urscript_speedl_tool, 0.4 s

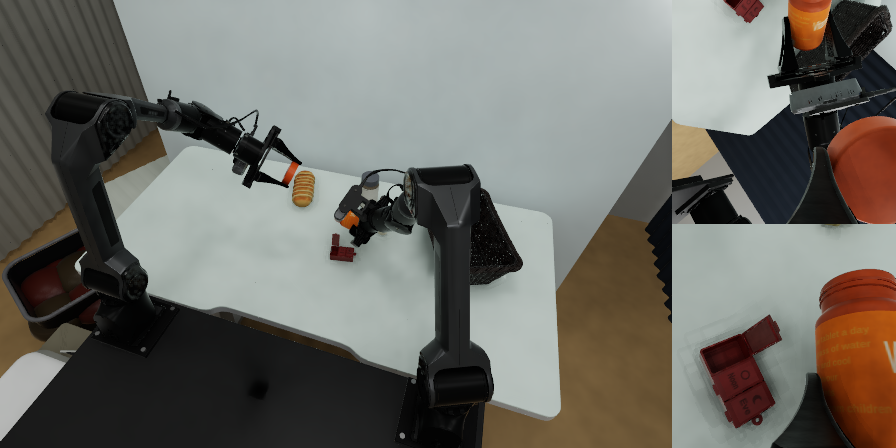R 67 759 745, -29 74 60, 55 -38 74, 54. L -100 575 720, 83 55 -8, 47 -60 65, 52. Camera 846, 0 72 70, 100 -1 0

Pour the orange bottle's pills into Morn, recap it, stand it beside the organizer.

speedl(in_tool([-0.016, 0.000, 0.011, -0.01, -0.08, 0.00]), a=5) # right
rq_move(220) # right
speedl(in_tool([0.000, 0.000, 0.000, 0.00, 0.00, 0.00]), a=5) # left
rq_move(146) # left
